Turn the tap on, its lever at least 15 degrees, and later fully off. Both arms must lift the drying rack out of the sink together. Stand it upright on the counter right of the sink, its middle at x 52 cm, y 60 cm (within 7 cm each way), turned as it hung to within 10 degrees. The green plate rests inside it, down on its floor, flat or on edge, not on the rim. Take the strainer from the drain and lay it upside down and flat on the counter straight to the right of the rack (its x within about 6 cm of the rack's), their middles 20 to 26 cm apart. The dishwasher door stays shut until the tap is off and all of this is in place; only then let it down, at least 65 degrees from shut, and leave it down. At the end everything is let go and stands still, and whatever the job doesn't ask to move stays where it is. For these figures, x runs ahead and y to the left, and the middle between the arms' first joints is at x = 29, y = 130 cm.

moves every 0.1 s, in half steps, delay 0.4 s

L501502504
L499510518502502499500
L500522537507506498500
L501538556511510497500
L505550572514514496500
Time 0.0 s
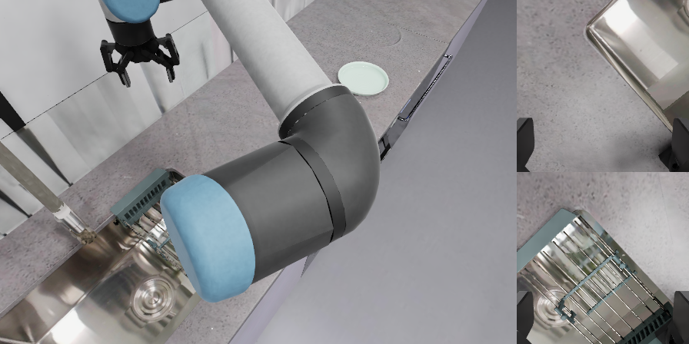C555 R440625393500600500599500516085 L347626272500600499598500518085

L507560587516516494500
L512566597519518493500
L519574603521520491500
L525580603523524492500
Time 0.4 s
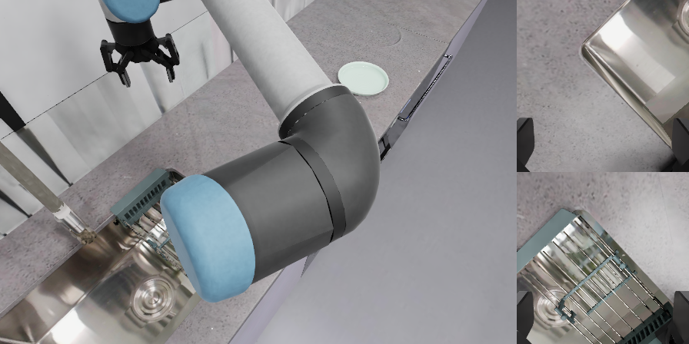C555 R440625393500600500599500516085 L347630280501600505599499514085

L534584603525526491500
L541584599525528491500
L547582592527528491500
L554582583527530493500
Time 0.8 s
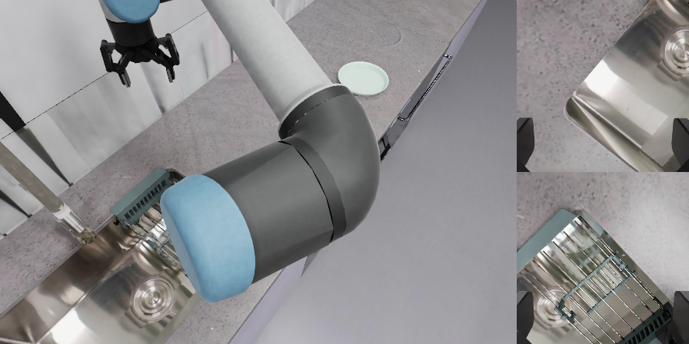C555 R440625393500600500599500516085 L349642298506598517600493502085

L561578573529530494500
L566574562527530493500
L568566548527530493500
L569560536527530493500
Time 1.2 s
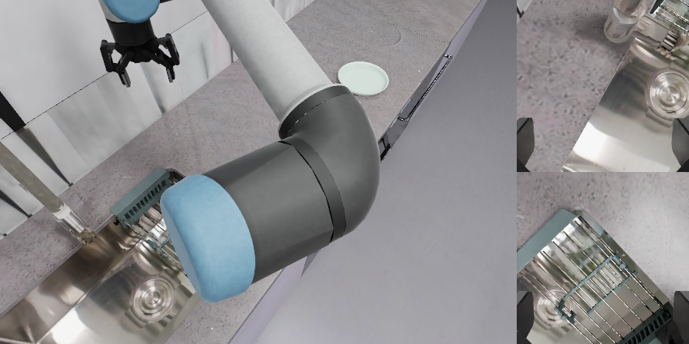C555 R440625393500600500599500516085 L356656316516593533598490482085

L568552523526528495500
L567546514524526496500
L562538507522524496500
L556532499518522495500
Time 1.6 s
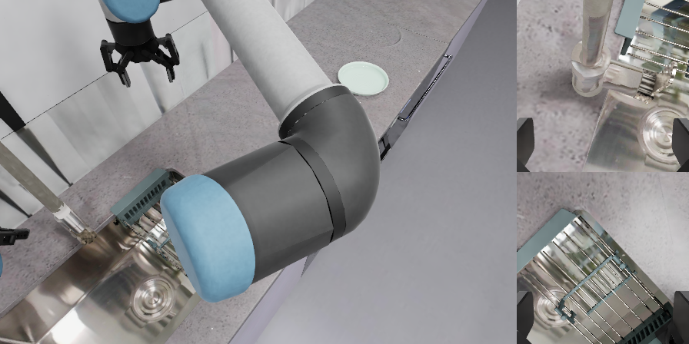C555 R440625393500600500599500516085 L368668328527585545592491462085

L549526495516518496500
L540520492513514497500
L531516492511512499500
L519510493504508499500
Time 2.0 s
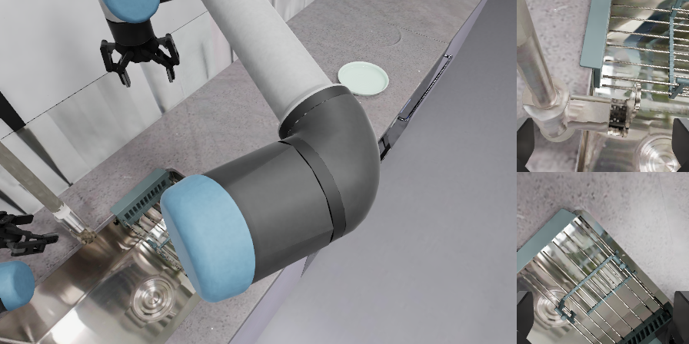C555 R440625393500600500599500516085 L380676331537576553585496447085

L510506494
L503504497
L503504497
L501504496
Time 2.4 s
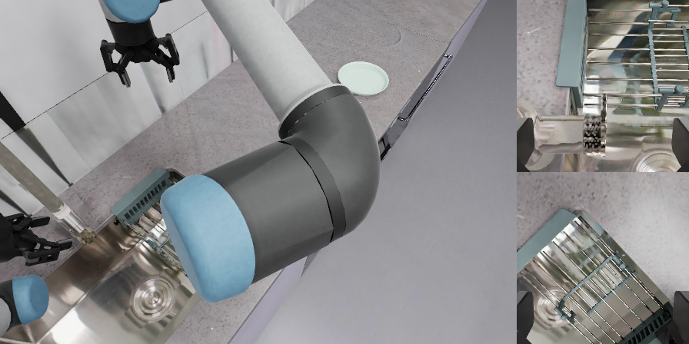C555 R440625393500600500599500516085 L386678330543571556579500439085

L501502496
hold
hold
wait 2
L504508507500500500460
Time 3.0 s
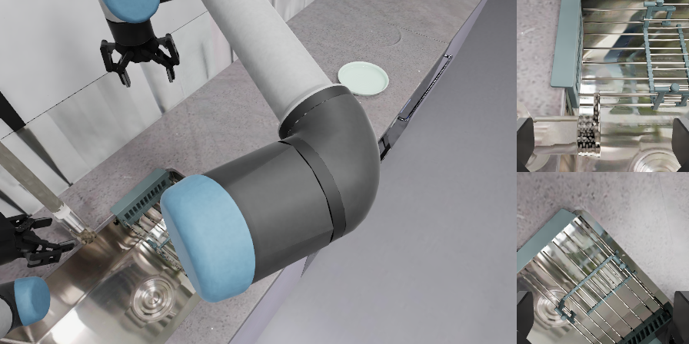C555 R440625393500600500599500516085 L387679330543571555579500438085

L506516514500500500460
L509522519500500500460
L509520519500500500460
L509518519500500500460
L509518519500500500469
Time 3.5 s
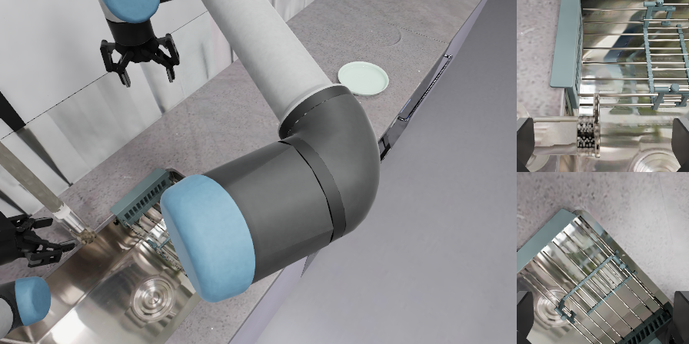C555 R440625393500600500599500516085 L387680330544571555579500438078

L504512514500500500482
L505512512
L504510514
L506514514
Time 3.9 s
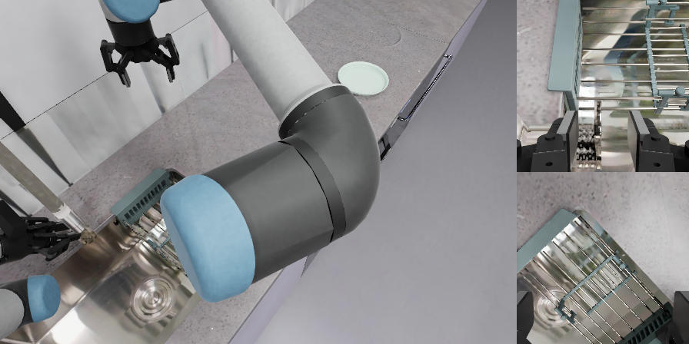C555 R440625393500600500599500516085 L389683334544571555579500438025

L503508511
L505506504503500503500
L506506500505500505500
L509508498506498508500
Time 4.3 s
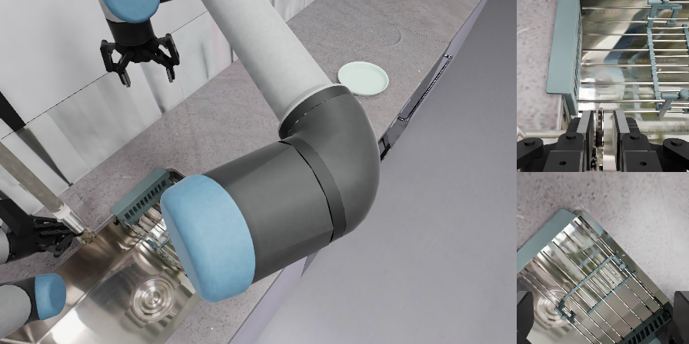C555 R440625393500600500599500516085 L390686336544571555579500438014

L506506500505498505500
L507506498506500508500
L505508497507500510500
L505508497509500513500
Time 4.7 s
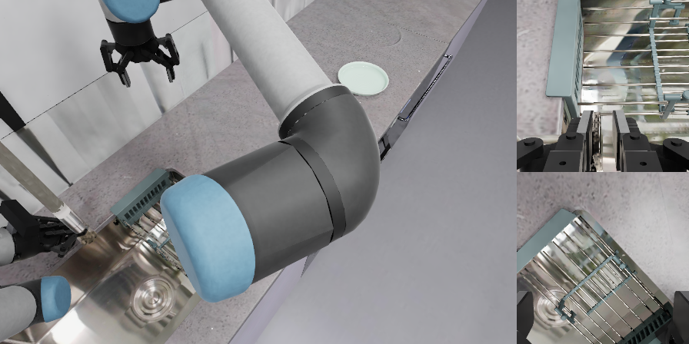C555 R440625393500600500599500516085 L391687336542571557579503438014

L505508497507500510500
L505506497506500508500
L503508497506500508500
L502506499504500507500
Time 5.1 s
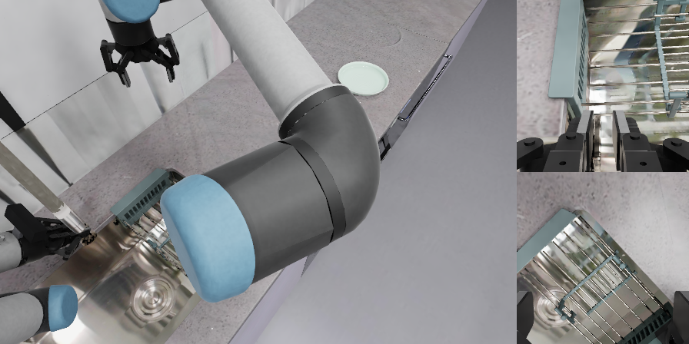C555 R440625393500600500599500516085 L393688336538570560578510439014

L502506499504500507500
L502504499505500505500
L501504498507500506500
L501506498504500507500
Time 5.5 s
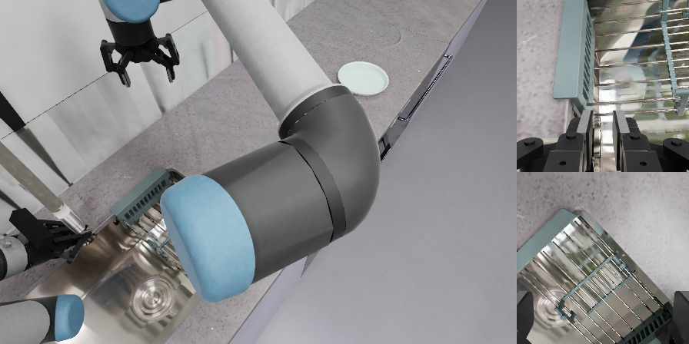C555 R440625393500600500599500516085 L393689335534570563578517439014

L502506499504500507500
L503506497504500507500
L503504497506500508500
L502506499504500507500
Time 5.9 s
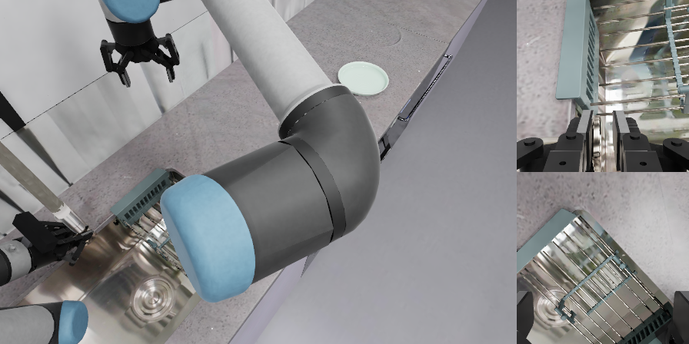C555 R440625393500600500599500516085 L394689335532569565577522440014

L502506499504500507500
L502506499505500505500
hold
hold
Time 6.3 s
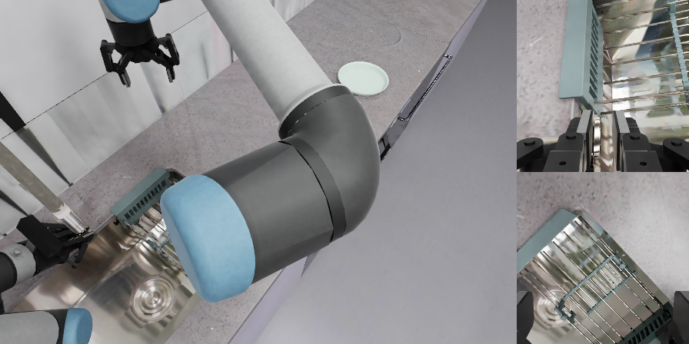C555 R440625393500600500599500516085 L394690334528568568576527441014

hold
hold
hold
hold
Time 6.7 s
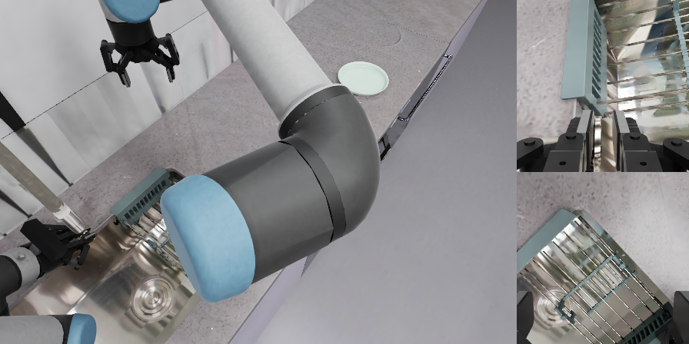C555 R440625393500600500599500516085 L395691334526567569575531442014

L492496506497500497500
L484492512493500494500
L481484515486500482500
L484482512480500474500
L485480510478500469500
L485482510479500471500
L487488511485500479500
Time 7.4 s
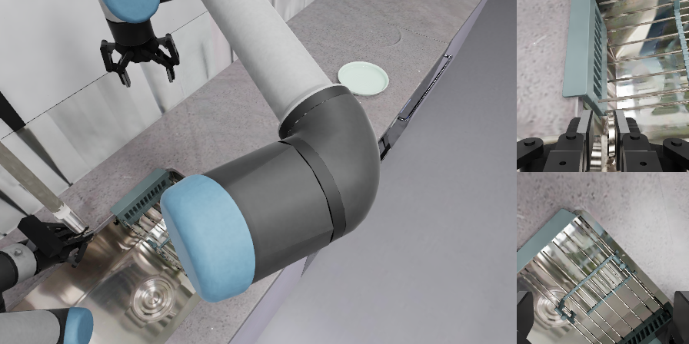C555 R440625393500600500599500516085 L393690335528569567576527440014

L489492509491498487500
L494494507
L497496503
L497496503
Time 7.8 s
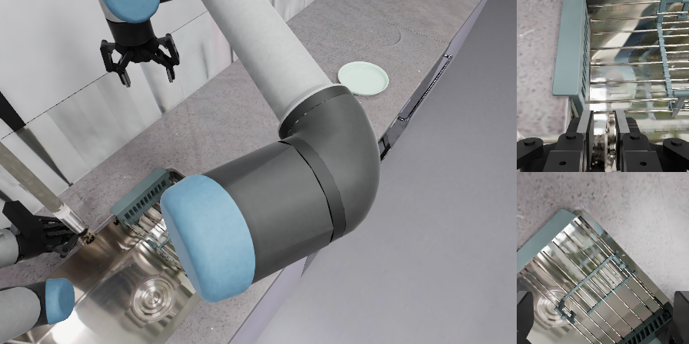C555 R440625393500600500599500516085 L390688337541571557578504438014

L495496505
L495496505
L497496503
L493488496502500501508
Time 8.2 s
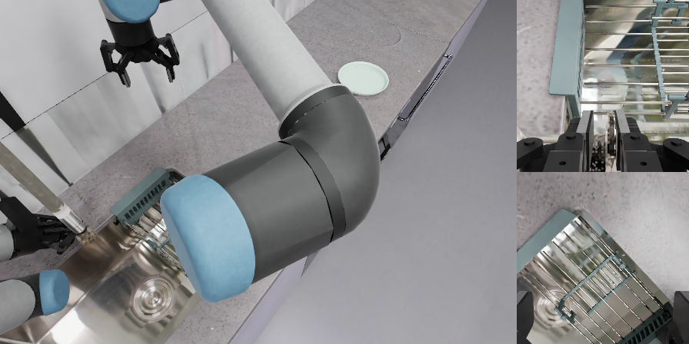C555 R440625393500600500599500516085 L390688338544571555579499438014

L489480489502500501508
L486474484502500501508
L488476482
L491476481
L491478479
L491478479
L494478478
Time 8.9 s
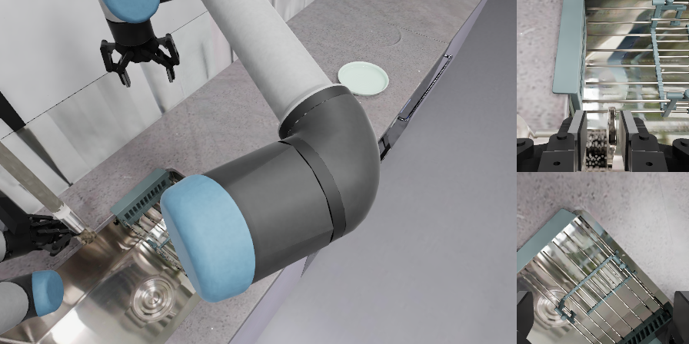C555 R440625393500600500599500516085 L388685336544571555579500438022

L500478477
L506478477
L514480481
L517480482
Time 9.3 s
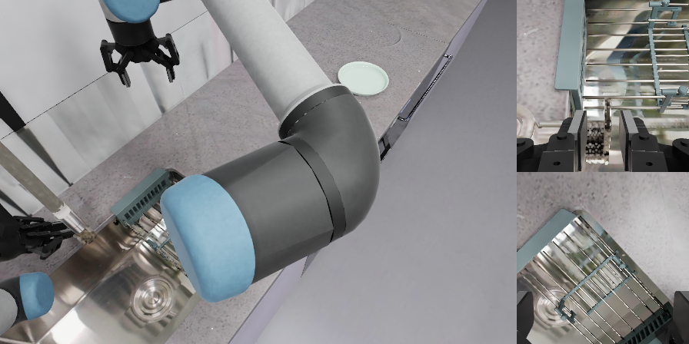C555 R440625393500600500599500516085 L386680332544571556579500438022

L521482483
L520482481
L522484481
L522484481
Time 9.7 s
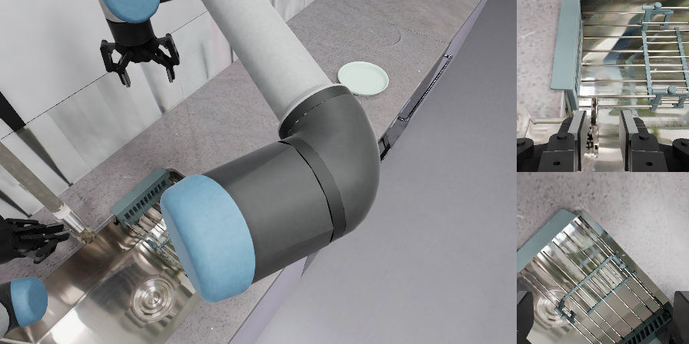C555 R440625393500600500599500516085 L388676329544571556579500438022

L521484483
L521482483
L513490489
L506496493
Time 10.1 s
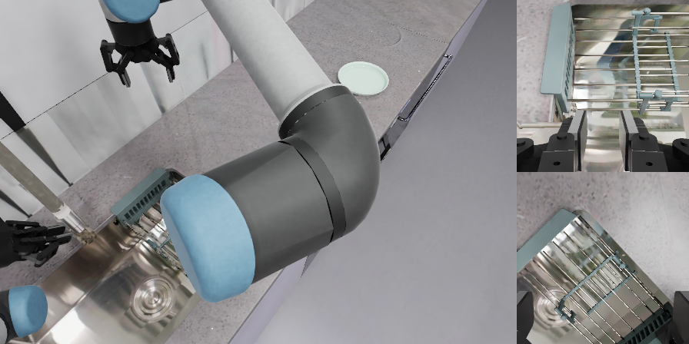C555 R440625393500600500599500516085 L391673326544571556579500438022

hold
hold
hold
hold
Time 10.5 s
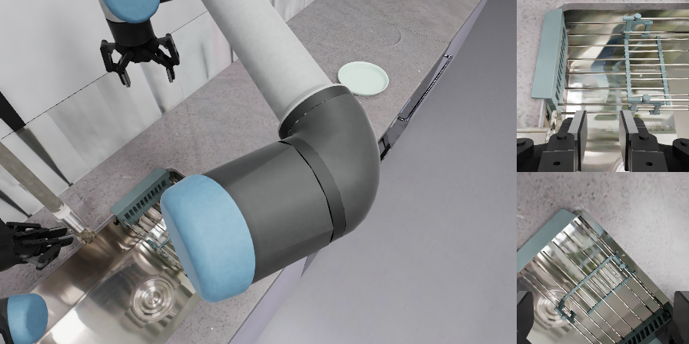C555 R440625393500600500599500516085 L394670324544571556579500438022

L506506502501502502500
L515518506504512509500
L529538514507524519500
L545556519510538530500
L558572522515548537500
L569582521519556545500
L578590520522562548500
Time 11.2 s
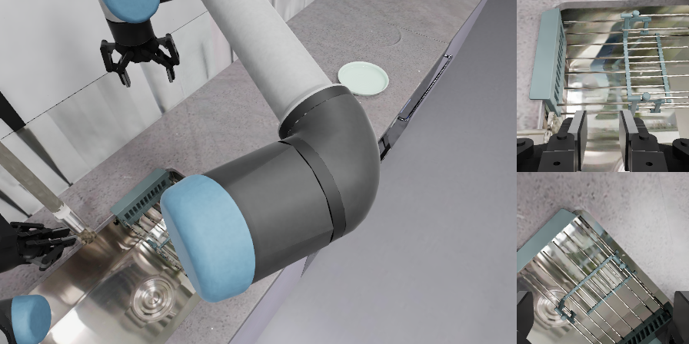C555 R440625393500600500599500516085 L396672324543571555576504435022

L584592513523568550500
L586590505524572548500
L584586496524572548500
L579580491524570546500
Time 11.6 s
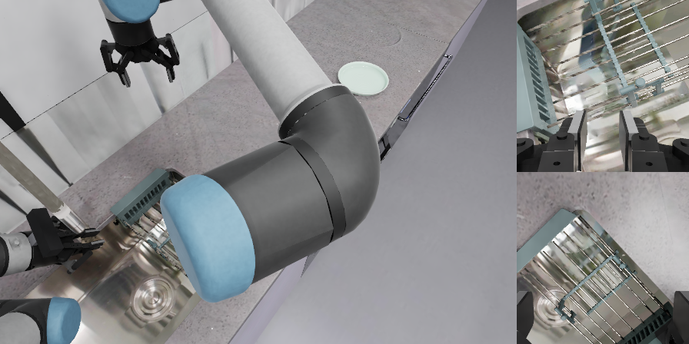C555 R440625393500600500599500516085 L406685328542577549549527417022

L570570488523566544500
L562560486521560537500
L550548485519550530500
L537536487514538523500
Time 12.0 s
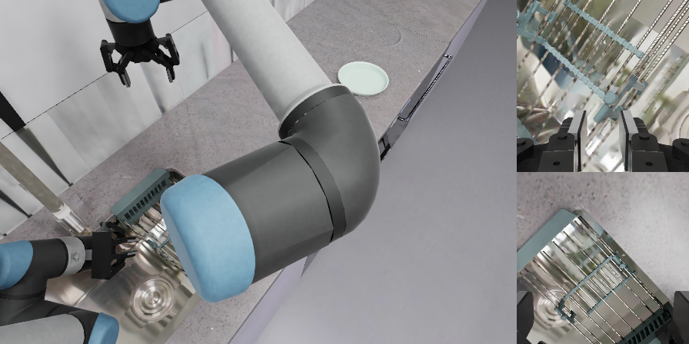C555 R440625393500600500599500516085 L422701329538582543497548412022

L521520491508524515500
L509510496504510507500
L502502499
hold
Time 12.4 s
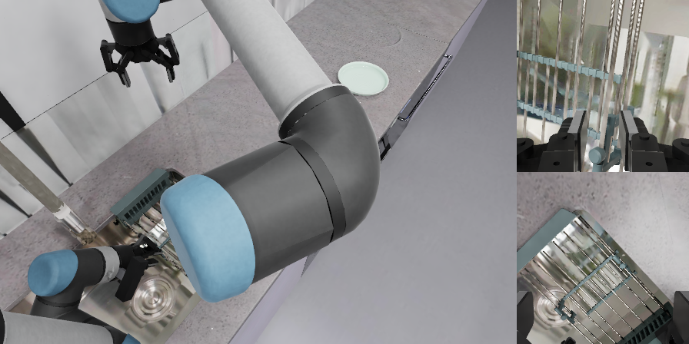C555 R440625393500600500599500516085 L433712327534584541456553428022

hold
hold
hold
L505510505
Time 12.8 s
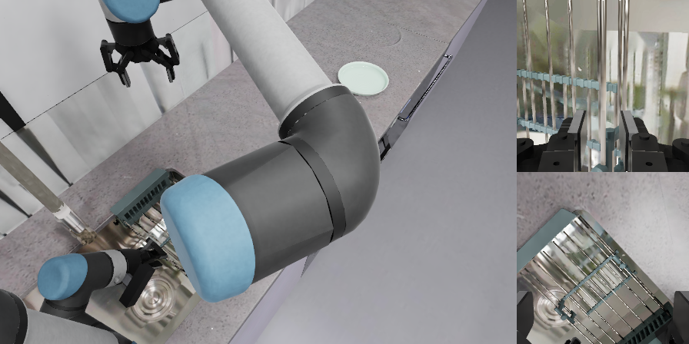C555 R440625393500600500599500516085 L435713326533585542448553433022

L509520511
L513526514
L511526513
L511526513
L510526515
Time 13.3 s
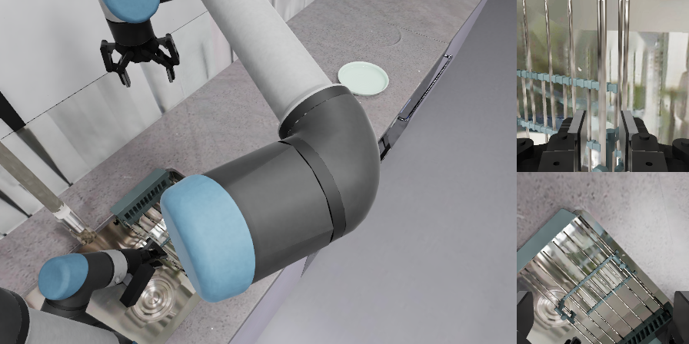C555 R440625393500600500599500516085 L435714326533585542448553433022

L511522513
L509520513
L506512508
L503504505
